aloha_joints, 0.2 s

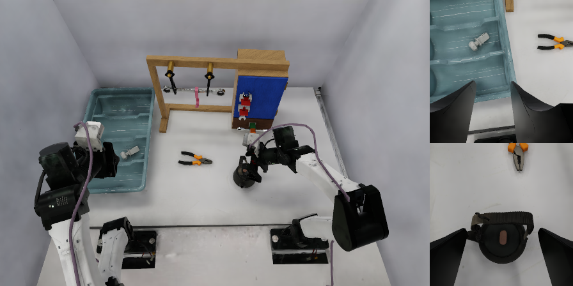R joints 16 74 42 -22 -47 -45, 248 -124 120, 19 81 -55, 97 -23 -1, 91. L joints 16 37 64 -59 20 13, 190 312 294, 86 -10 -50, -12 -99 0, 46. Camera -167 10 942, 53 -2 -85, -2 -100 1
[0.286, 0.653, 1.114, -1.030, 0.351, 0.222, 0.49, 0.271, 1.292, 0.731, -0.388, -0.826, -0.777, 0.99]

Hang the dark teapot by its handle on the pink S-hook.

[0.286, 0.653, 1.114, -1.030, 0.351, 0.222, 0.50, 0.279, 1.298, 0.723, -0.356, -0.817, -0.756, 1.00]
